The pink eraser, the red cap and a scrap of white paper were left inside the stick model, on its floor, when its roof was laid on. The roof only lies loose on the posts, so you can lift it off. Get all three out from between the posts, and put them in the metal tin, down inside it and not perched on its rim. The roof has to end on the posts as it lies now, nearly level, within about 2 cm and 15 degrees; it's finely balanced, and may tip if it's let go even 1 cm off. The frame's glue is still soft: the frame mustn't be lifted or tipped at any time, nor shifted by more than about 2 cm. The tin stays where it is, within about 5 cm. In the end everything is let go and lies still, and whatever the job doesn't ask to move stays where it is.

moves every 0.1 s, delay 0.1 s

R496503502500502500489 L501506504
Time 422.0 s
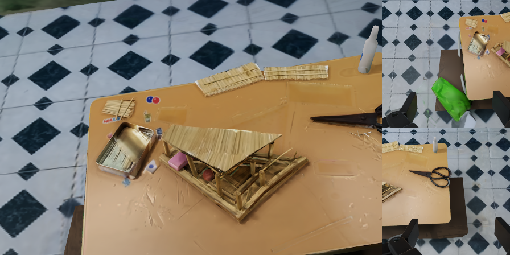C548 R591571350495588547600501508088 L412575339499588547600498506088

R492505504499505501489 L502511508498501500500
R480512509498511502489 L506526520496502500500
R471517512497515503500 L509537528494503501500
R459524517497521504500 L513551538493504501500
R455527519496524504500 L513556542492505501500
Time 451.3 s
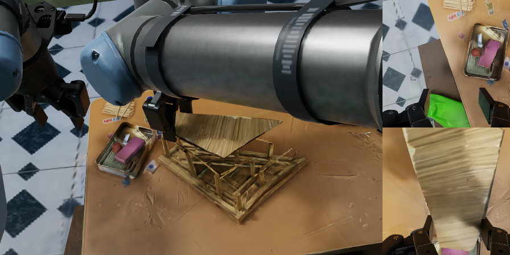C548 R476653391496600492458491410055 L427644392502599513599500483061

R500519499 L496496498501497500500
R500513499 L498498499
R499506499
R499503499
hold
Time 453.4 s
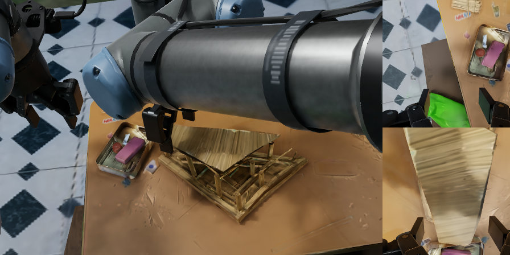C548 R476654390497600491458491410076 L426643391502599513599500486061

R492453499500499494500
R492458499500499495500
R493465499500500496500
R496477499
R497484500501500498500
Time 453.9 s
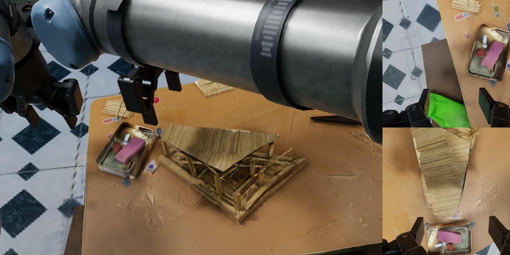C548 R472636389505599491459494409076 L426643391502599513599500486061

R499492500
R499494500
R500498500
R500498500
R500498500
R500498500
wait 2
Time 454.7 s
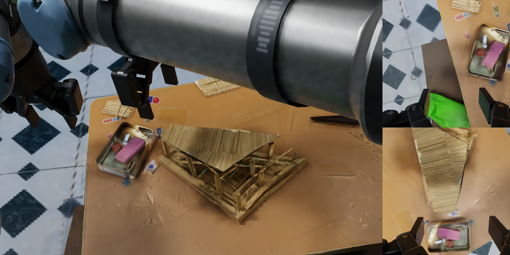C548 R472634389506599492459495409076 L426643391502599513599500486061

hold
hold
hold
hold
hold
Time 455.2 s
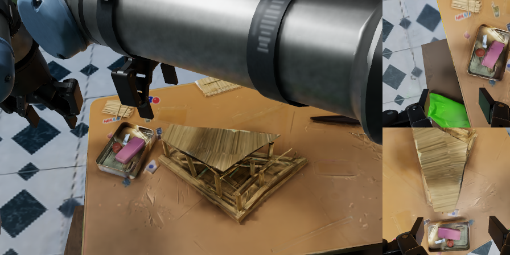C548 R472634389506600492459495409076 L426643391502599513599500486061

hold
hold
hold
hold
hold
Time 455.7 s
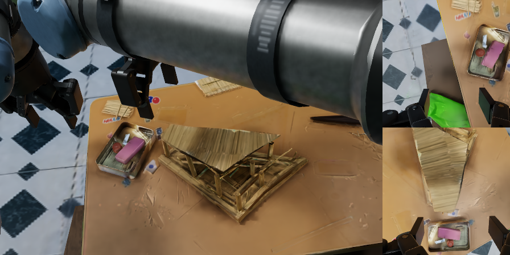C548 R472634389506600492459495409076 L426643391502599513599500486061

hold
hold
hold
hold
hold
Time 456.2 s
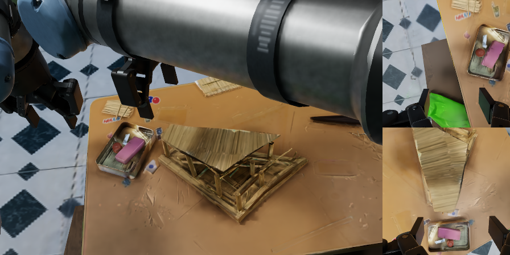C548 R472634389506600492459495409076 L426643391502599513599500486061

done
